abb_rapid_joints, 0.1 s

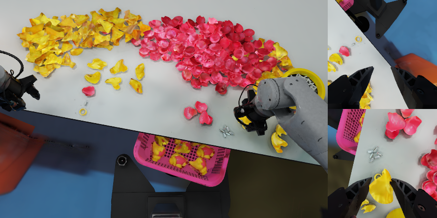R joints -63 -30 51 -106 -23 25 86, 357 -280 61, 0 4 -100, 99 12 1, 50. L joints -1 -13 12 -84 10 -42 -74, 389 457 132, 0 0 -100, -64 76 1, 43. Camera 129 1 853, 32 1 -95, 1 -100 -1
T_ROB_R: MoveAbsJ [-63.0,-29.9,50.9,-106.5,-23.4,25.1,85.7], vmax, fine, tool0;
T_ROB_R: g_MoveTo 49.7;
T_ROB_L: MoveAbsJ [-0.9,-13.2,11.9,-84.0,10.2,-42.1,-74.1], vmax, fine, tool0;
T_ROB_L: g_MoveTo 43.0;

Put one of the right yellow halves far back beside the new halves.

T_ROB_R: MoveAbsJ [-54.0,-38.9,44.1,-101.8,-26.2,28.0,86.9], vmax, fine, tool0;
T_ROB_R: g_MoveTo 7.0;
